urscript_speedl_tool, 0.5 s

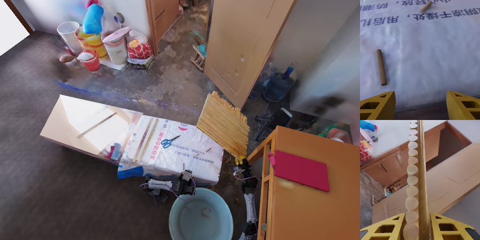R 440 1252 459, -38 -38 84, 52 -84 -15, 17. L 62 1429 379, 32 52 79, 92 3 -39, 45. Camera 1772, 0 85 53, 100 0 0

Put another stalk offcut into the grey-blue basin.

speedl(in_tool([0.000, 0.000, 0.000, 0.00, 0.00, 0.00]), a=5) # right
rq_move(255) # right
speedl(in_tool([0.014, -0.025, 0.019, 0.10, 0.00, -0.07]), a=5) # left
rq_move(128) # left
